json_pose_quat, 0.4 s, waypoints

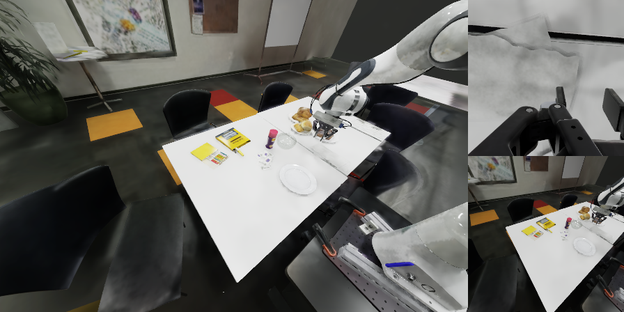R 502 -356 80, -1 0 -100, 100 3 -1, 40. Camera 251 530 620, 53 -46 -71, -59 -80 8
{"arm": {"position": [0.502, -0.356, 0.080], "rotation": [0.006, -0.695, -0.719, 0.004], "gripper": 0.040}}

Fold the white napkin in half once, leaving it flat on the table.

{"arm": {"position": [0.503, -0.369, 0.044], "rotation": [-0.001, -0.721, -0.692, -0.001]}}
